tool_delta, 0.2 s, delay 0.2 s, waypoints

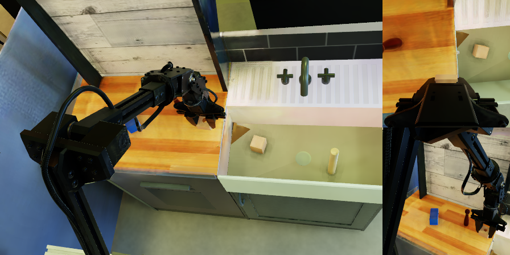R -152 666 342, 1 100 1, 97 -1 -24, 29. Camera 828, -24 87 43, 97 26 0

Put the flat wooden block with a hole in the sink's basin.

R469585567501500519471
